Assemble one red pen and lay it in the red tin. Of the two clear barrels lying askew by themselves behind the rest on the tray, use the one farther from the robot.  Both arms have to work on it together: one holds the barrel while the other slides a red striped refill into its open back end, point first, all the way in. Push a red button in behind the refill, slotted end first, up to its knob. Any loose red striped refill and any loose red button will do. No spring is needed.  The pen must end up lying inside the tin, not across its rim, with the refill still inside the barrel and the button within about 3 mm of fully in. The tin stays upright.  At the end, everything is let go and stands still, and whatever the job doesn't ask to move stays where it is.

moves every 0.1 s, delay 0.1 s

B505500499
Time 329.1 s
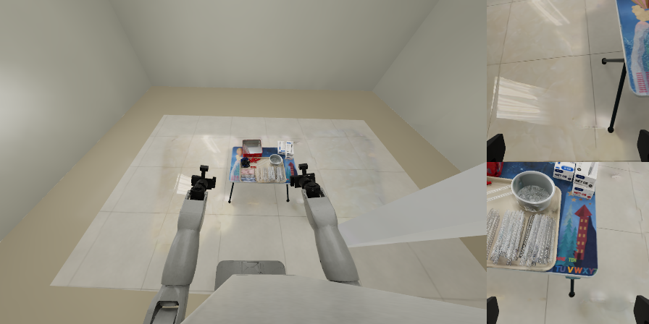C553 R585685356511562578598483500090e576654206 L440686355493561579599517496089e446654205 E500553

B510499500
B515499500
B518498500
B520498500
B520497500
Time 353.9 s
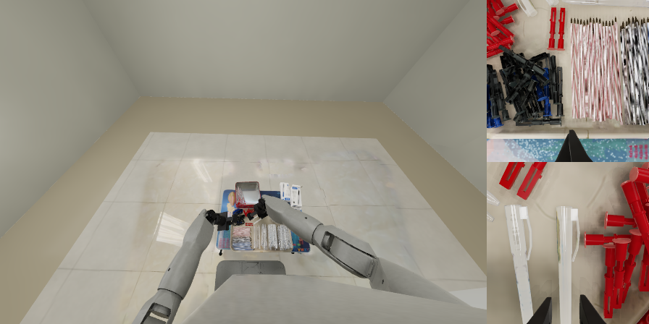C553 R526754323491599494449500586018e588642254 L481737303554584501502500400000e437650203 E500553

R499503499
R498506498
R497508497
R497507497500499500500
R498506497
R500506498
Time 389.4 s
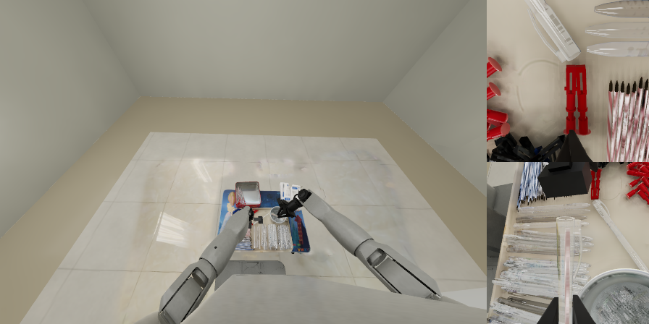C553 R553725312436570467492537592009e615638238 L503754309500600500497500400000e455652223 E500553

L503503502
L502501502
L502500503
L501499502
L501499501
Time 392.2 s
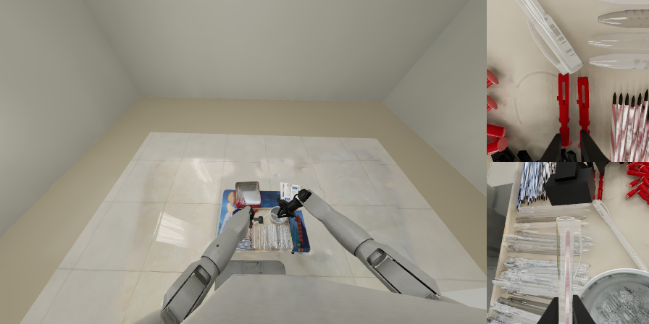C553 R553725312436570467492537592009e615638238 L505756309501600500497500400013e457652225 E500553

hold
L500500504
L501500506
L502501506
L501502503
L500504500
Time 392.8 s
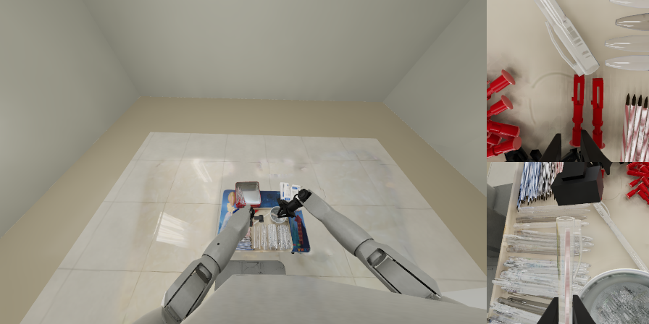C553 R553725312436570467492537592009e615638238 L505756312501600501497501400013e458652226 E500553

L499505498
L500505499
L500504500
L501502500499500500495
L501500501500500500495
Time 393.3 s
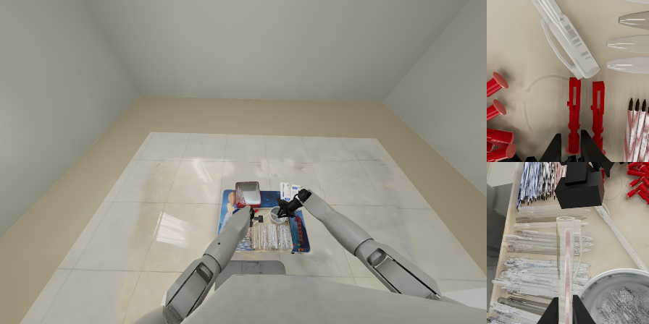C553 R553725312436570467492537592009e615638238 L505758311500600500498500400011e459652227 E500553

L501500501500500500494
L500500499500500500495
L500500499500500500495
L500501499500500500495
L500501499500500500504
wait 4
L499500500
L498499500
L496498500
L495498500
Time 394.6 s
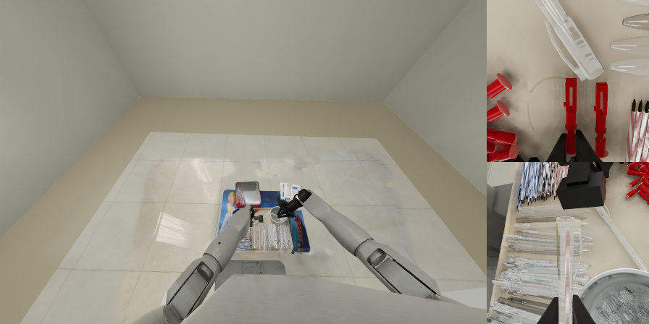C553 R553725312436570467492537592009e615638238 L505757312500600501498501400006e459652227 E500553

L497496500
L496494498
L496496498
L497499498
L497501497
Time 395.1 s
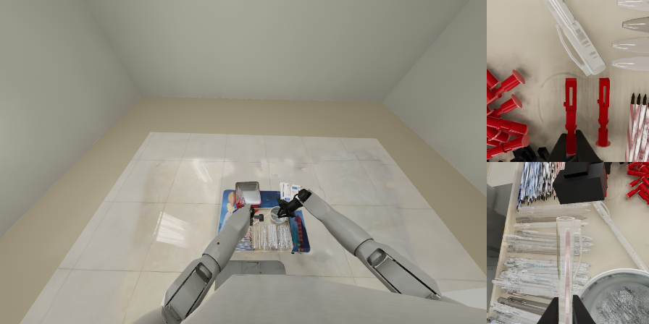C553 R553725312436570467492537592009e615638238 L505754313501600501497501400006e458652227 E500553

L497502497
L497502498
hold
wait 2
L500491500
L500482500
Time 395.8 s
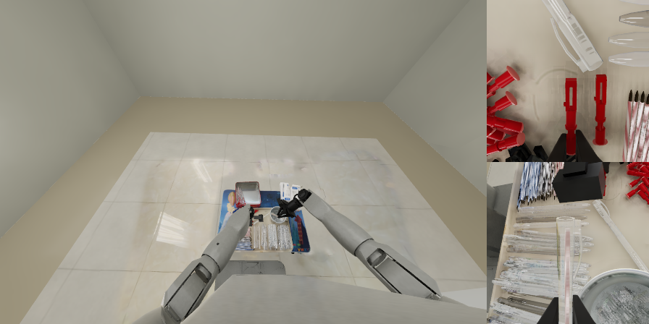C553 R553725312436570467492537592009e615638238 L504754311501600500498500400006e456652226 E500553

L500471502501501500500
L499465502502502501500
L499463502503502501500
L498464504509504504500
L497464504513506507500
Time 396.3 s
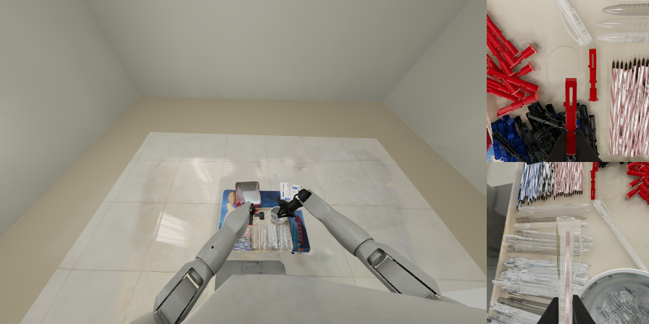C553 R553725312436570467492537592009e615638238 L504737313498600505495505400006e449652223 E500553

L498478500509505505500
L498482501509505505500
L495480505513505507500
L496474505516507508500e489499485
L499474504515508507500e492500483
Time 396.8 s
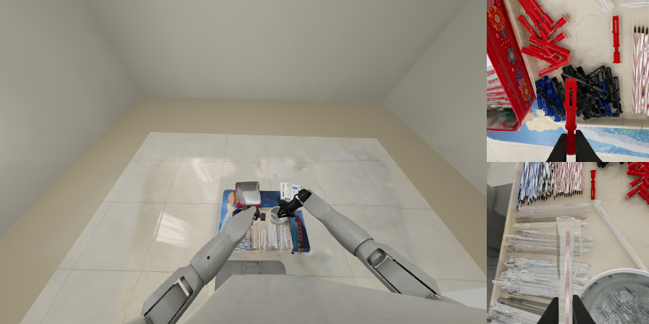C553 R553725312436570467492537592009e615638238 L502725316487595528483526405006e442651219 E500553

L500477501514507507500
L500478502515507508500
L502476505516507508500
L504475505515507508500e500500486
L510475505515507508500e507502484
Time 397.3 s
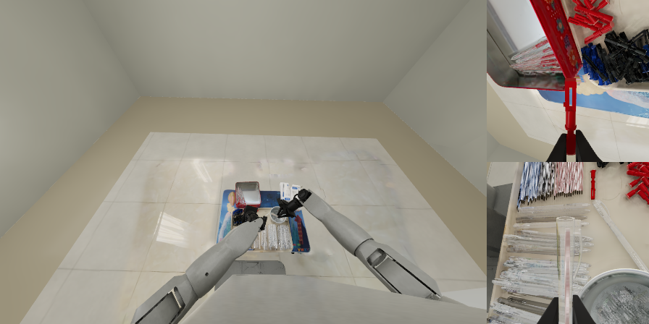C553 R553725312436570467492537592009e615638238 L502713318478581555467546418006e438651213 E500553

L516478501515507508500
R493495501 L528479500514508507500
R488492502 L529479503513507506500
R489493502 L521485505509504503500e522503488
R492495502e498501501 L512491506505502501500e513502494
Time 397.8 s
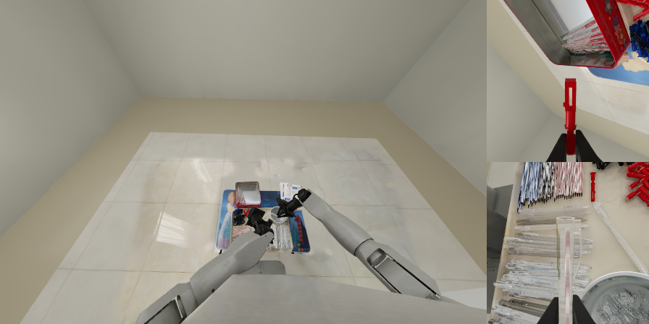C553 R551723312436569467493538592009e615638238 L511702320477563574451559435006e441652210 E500553

R493495502 L513497500503501501500
R495496502e499500501 L512502494e501500505
R493494503 L510498501503501502500
R495496502e499500501 L507496505e499500511
R493495502 L510495505503502501500
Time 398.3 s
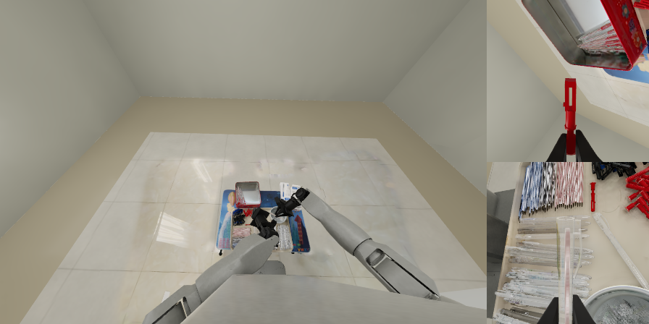C553 R548722313436569467493538592009e615638238 L515702319476559577449560438006e444652209 E500553

R495497502e499500501 L508497504e500500509
R494496502 L507498503502501501500e503501505
R493496502 L508500501
R492494503 L509501501
R494496503e498501501 L506500501e501500508
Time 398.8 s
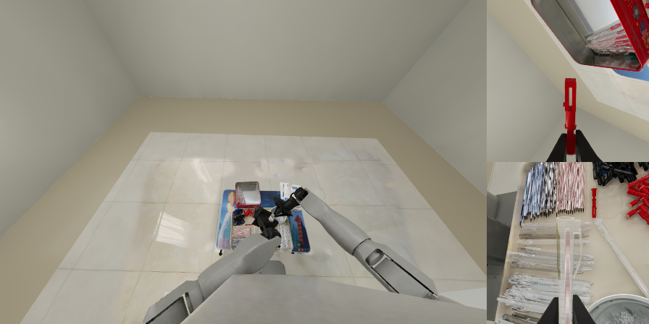C553 R546721312436569466493538592009e614638238 L517703319477558578447560440006e445652212 E500553

R494495503 L507499501
R494495503 L506500503
R493494503 L506501503
R494495503 L505502501
R496497503 L506499502
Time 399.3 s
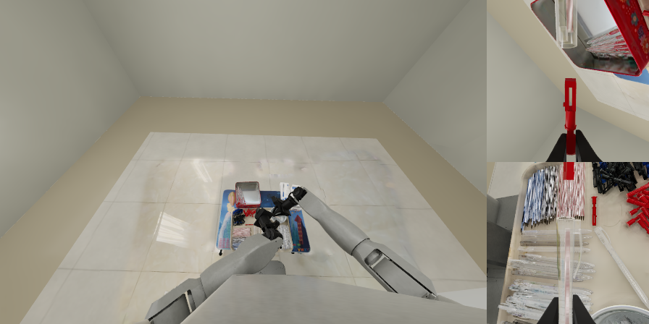C553 R543719313436569466493538592009e614639238 L519704318477558578447560440006e445652214 E500553

R498498503 L504498502
R500498502 L503498502
R500499502 L503498502
R500499502 L502498502
R500499502 L502498502
L501499502
hold
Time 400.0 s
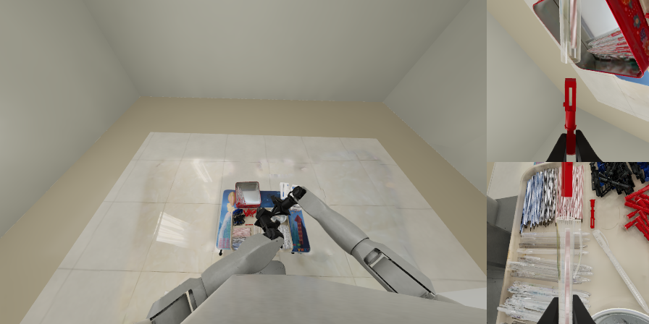C553 R543719314436569467493538592009e613639238 L520703319477557579447560440006e446652214 E500553

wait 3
R500499500
R500499501
R499499501
R498498501
R497498501
R497497501
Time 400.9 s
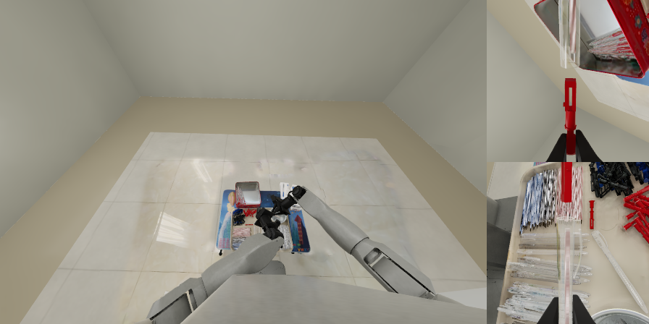C553 R542718314436569467493538592009e613639239 L520703319477557579447560440006e446652214 E500553

R498498500
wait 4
R499501500
R498501501
R497500501
R496499501
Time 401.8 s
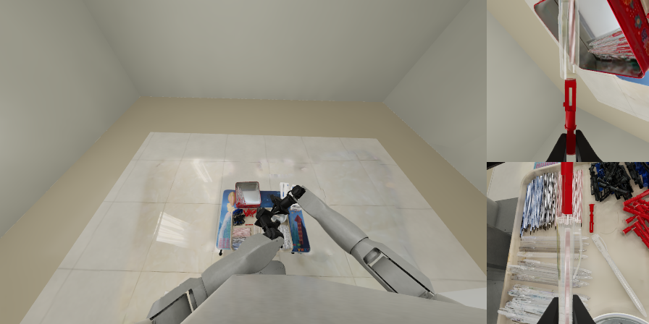C553 R541717314436569467493538592009e613639239 L520703319477557579447560440006e446652214 E500553

R497498501
R497498500
R496498500
R496498501
R498499501
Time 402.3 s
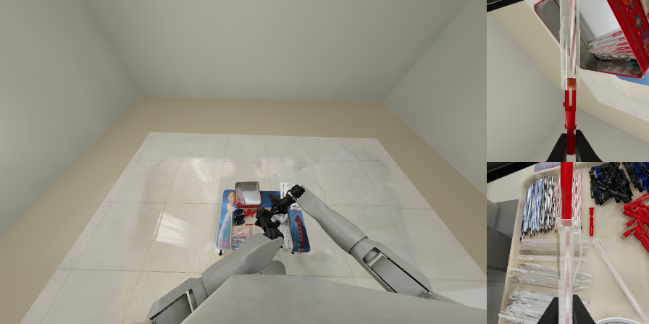C553 R540717314436569467493538592009e613639239 L520703319477557579447560440006e446652214 E500553

hold
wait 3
Re500500500 Le496499507
L504502499
L507502500
Re500500500 L504502500e499500508
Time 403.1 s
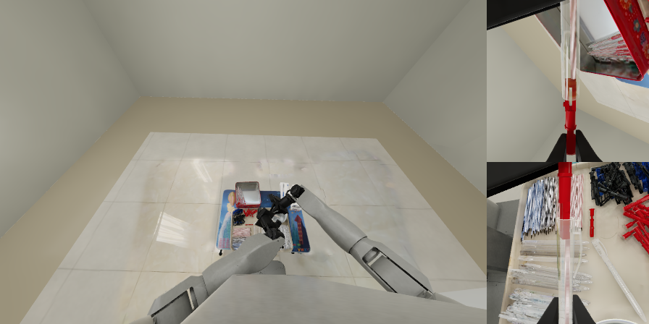C553 R540716315436569466493538592009e612639239 L521704319477558578447560440006e447652216 E500553

L506504498
L507504500
L507505499
Re500500500 L505503499e501500507
L505503499
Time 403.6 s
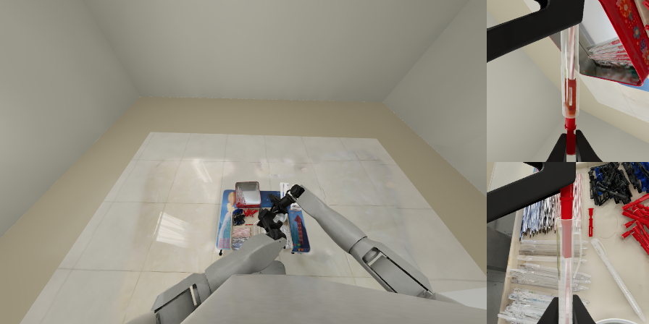C553 R540716315436569467493538592009e612639239 L525706318477558578447561440006e448652218 E500553

L504502500
L504502500
L504502499
L505503499
Re500500500 L503502499e499499507
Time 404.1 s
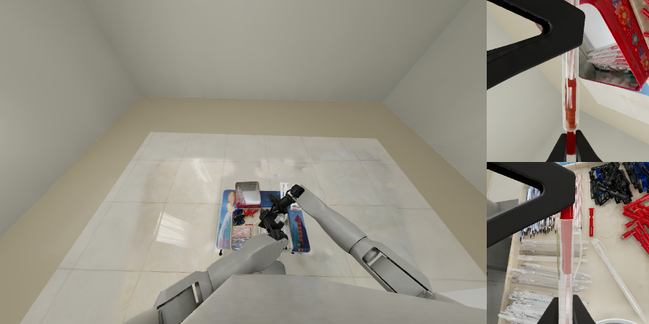C553 R540716315436569466493538592009e612639239 L526707318477558578447560440006e449652219 E500553

L504502499
L502501500
hold
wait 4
L501501499500500500517
L501501499500500500517
